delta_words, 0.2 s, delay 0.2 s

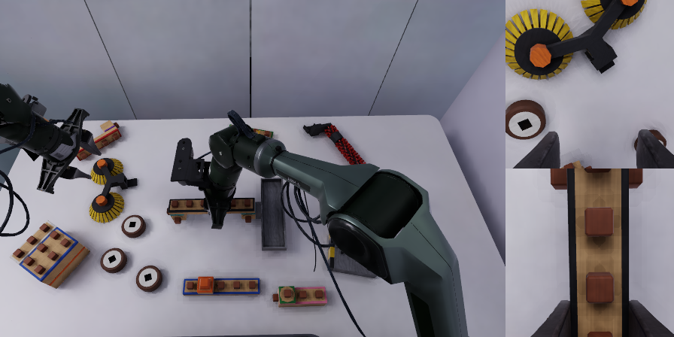R -85 628 323, -23 97 2, 0 -2 100, 31. L -336 537 369, 15 96 23, 25 -27 93, 46. Camera 704, 0 83 55, 100 0 0

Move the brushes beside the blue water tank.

R left 35 up 67 near 14 tipaway 8 ccw 4 tipleft 2 close 30 L left 3 down 31 away 18 tipnear 6 ccw 10 tipright 4 open 1
